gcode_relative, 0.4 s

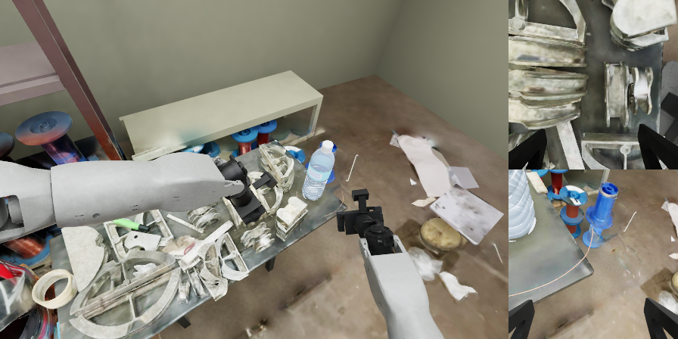R 593 -292 68, 79 -10 -60, 2 -98 19, 89. L 557 59 144, 16 -22 -96, -86 -51 -3, 73. Base. Camera 156 60 794, 65 -2 -76, -1 -100 2

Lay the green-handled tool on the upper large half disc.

T1 G91 G1 X0.0 Y0.0 Z0.0 A0.0 B0.0 C0.0 S89.2
T2 G91 G1 X-4.7 Y47.4 Z-3.8 A1.7 B0.3 C-5.4 S65.3
